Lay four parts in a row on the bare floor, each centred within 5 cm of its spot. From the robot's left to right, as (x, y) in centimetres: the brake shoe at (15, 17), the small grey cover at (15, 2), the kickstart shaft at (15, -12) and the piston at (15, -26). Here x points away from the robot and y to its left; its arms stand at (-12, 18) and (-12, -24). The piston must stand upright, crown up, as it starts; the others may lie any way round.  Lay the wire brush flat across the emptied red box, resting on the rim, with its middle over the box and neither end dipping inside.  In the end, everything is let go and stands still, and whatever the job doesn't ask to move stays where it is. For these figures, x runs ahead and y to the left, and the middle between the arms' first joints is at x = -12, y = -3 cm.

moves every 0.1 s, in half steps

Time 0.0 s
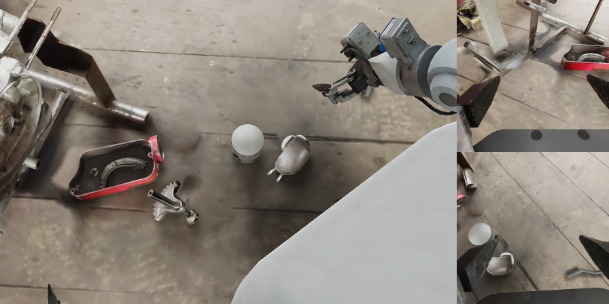C576 R545738349454581537564500577102e649646274 L411740253471554579594500535102e483654128

R485506487
R469512474500498500500
R440520449496492502492e492508548
R421526434494490501492e486516563
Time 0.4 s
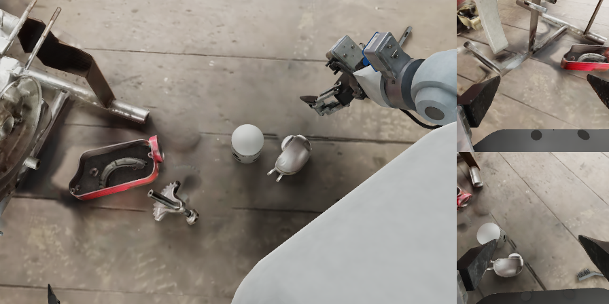C576 R538741342454581535562501579098e647649278 L411740253471554579594500535102e483654128

R409532421494486501486
R400534412492482502490
R399534414492482502483e455562542
R400532420492482502487e450560548
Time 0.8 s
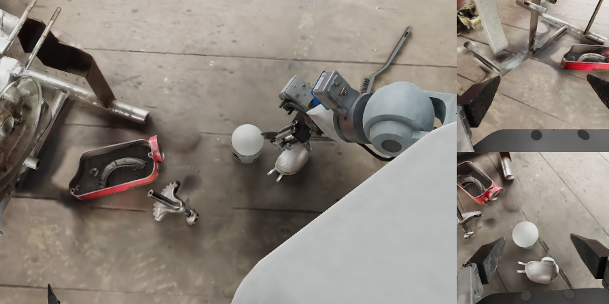C576 R518748325450583525552506585081e639660285 L411740253471554579594500535102e483654128

R401534418492480502482
R400534420492480502488
R403536419492482502483e430568525
R403536422492482502488e425558543
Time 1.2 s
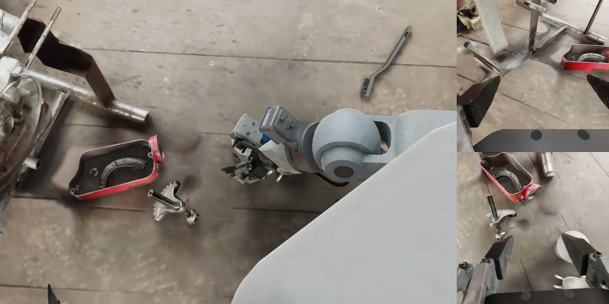C576 R499755309446583513541512591061e626674290 L411740253471554579594500535102e483654128

R408536422493484500487
R408534425496488499492
R428528439496492499493e430538528
R448522455498494499500e446524526
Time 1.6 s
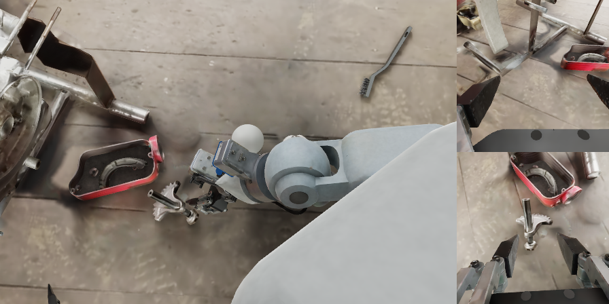C576 R482761295446584506534515593049e612683295 L411740253471554579594500535102e483654128

R474512482
R491504492
hold
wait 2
R487518501
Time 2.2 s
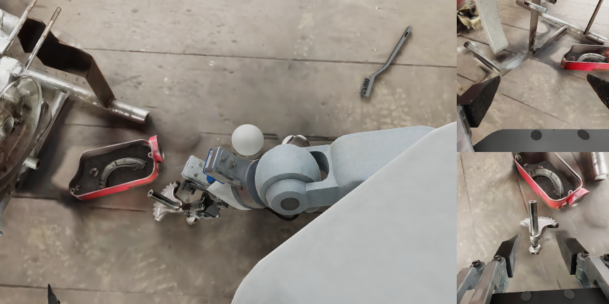C576 R480762293446584506533515593048e608685297 L411740253471554579594500535102e483654128

R477536499
R462554498e453514523
R457566502e441516530
R463560508
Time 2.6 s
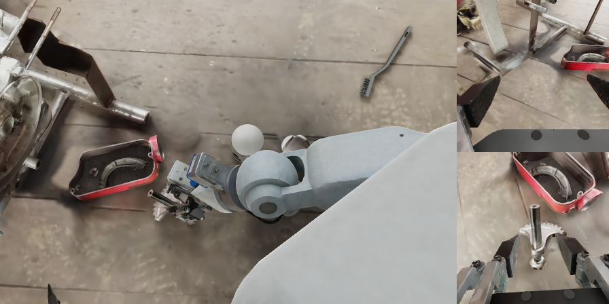C576 R472772293445584506533515593048e600688300 L411740253471554579594500535102e483654128

R471552504
R479538503
R483528503e469500527
R489516502500502500460e478492536
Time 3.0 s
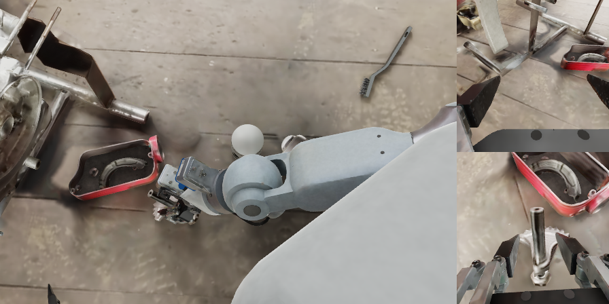C576 R468779294446584506534515593043e594689301 L411740253471554579594500535102e483654128

R497506505503500499460
R502502501501500498463
R503502499500500500482
R502502501500500500486
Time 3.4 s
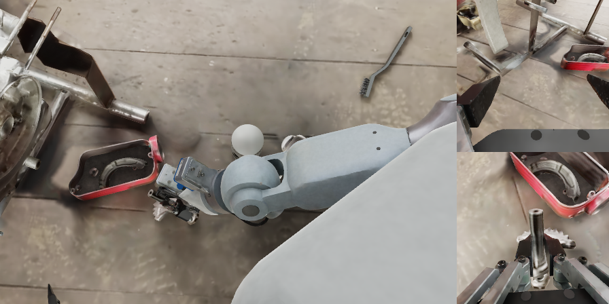C576 R467780294446584506534515593015e593689304 L411740253471554579594500535102e483654128

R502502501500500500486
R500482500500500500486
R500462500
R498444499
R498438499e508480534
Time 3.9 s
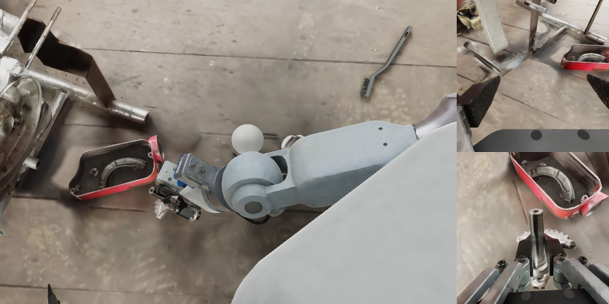C576 R469773294447584507535515593015e595687305 L411740253471554579594500535102e483654128

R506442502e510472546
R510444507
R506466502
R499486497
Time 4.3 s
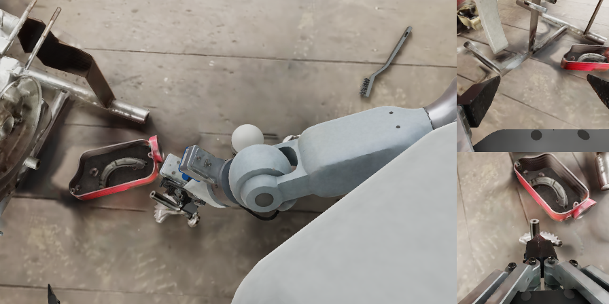C576 R471765295446584507534515593000e597684311 L411740253471554579594500535102e483654128

R500500500
R500500500
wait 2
R500500500500500500540
R500500500500500500540
R500500500500500500540
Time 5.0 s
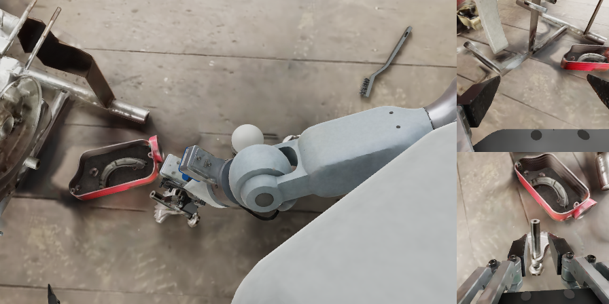C576 R471765295446584506534515593027e597684311 L411740253471554579594500535102e483654128

R500500500500500500521
R500500500500500500508
hold
hold
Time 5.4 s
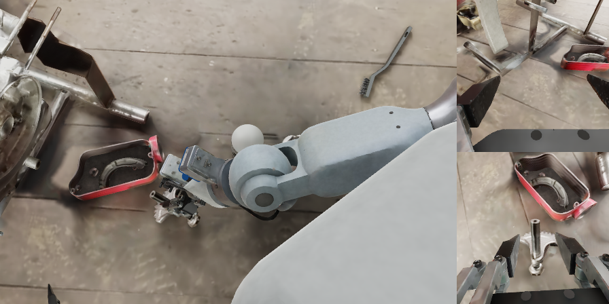C576 R471765295446584506534515593047e597684311 L411740253471554579594500535102e483654128

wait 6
R497514498
R493530493
R492546490
R492556490e470504511
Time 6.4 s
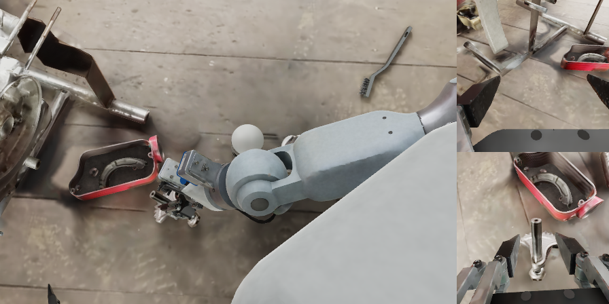C576 R469772294445584506534515593047e595685310 L411740253471554579594500535102e483654128

R495552494e472500517
R495540497
R495530497
R496526495
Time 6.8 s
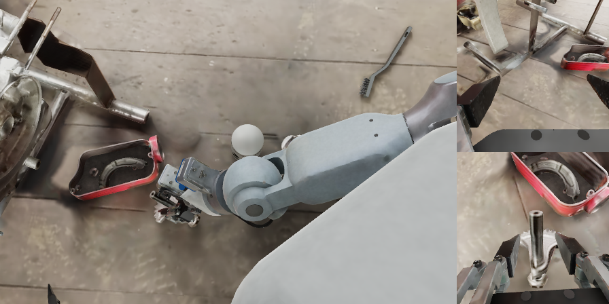C576 R468779293446584506534515593047e591685311 L411740253471554579594500535102e483654128

R497516498500500500460
R498508496500500500460e488496514
R498502499500500500464e490494515
R500500500502500501483
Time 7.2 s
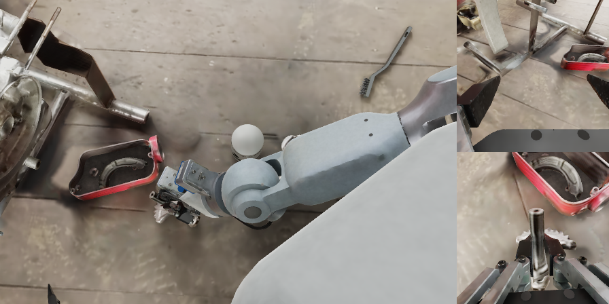C576 R468781293446584506534515593014e589685312 L411740253471554579594500535102e483654128

R499500502500500500486
R500500500500500500486
R500500500500500500486
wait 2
R500480500
R500460500
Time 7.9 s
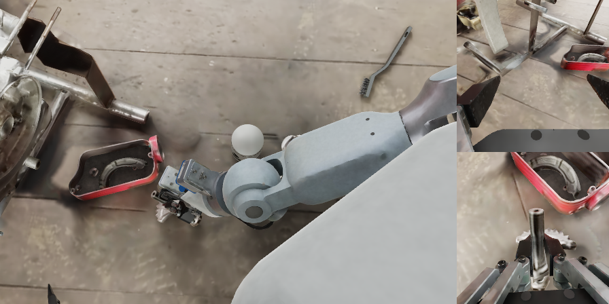C576 R469780293447584507535514593015e589685313 L411740253471554579594500535102e483654128

R497444501
R494438501
R505440503
R511444505e515472532
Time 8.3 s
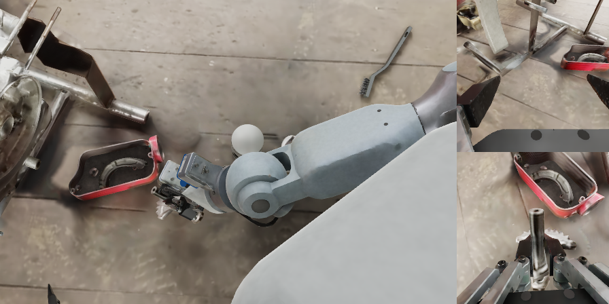C576 R470770293447584507534515593015e593683315 L411740253471554579594500535102e483654128

R505464503e505480528
R494482501
R495494497
R497496498
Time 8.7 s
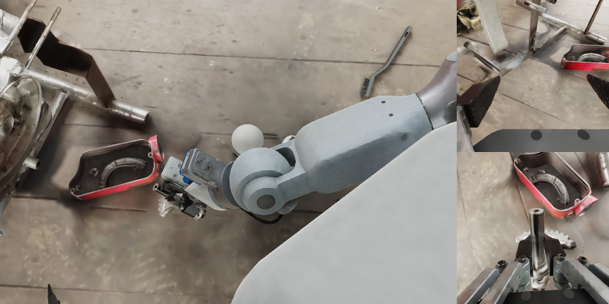C576 R471766294446584507534515593015e594680318 L411740253471554579594500535102e483654128

R496496499
R496496499
R496496499
R498496499
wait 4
R517498507500498500490
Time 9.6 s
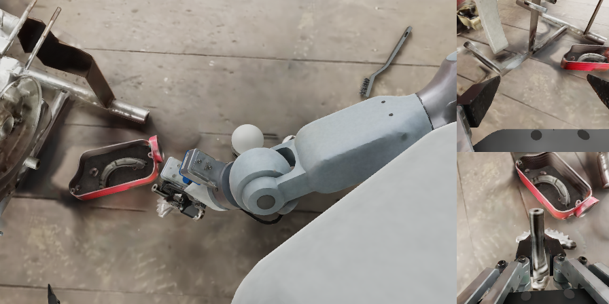C576 R471766294446584506534515593015e595679319 L411740253471554579594500535102e483654128

R534496514500496500490
R566498523501484498490
R587496528500474500490
R601508537503458499490e563402557
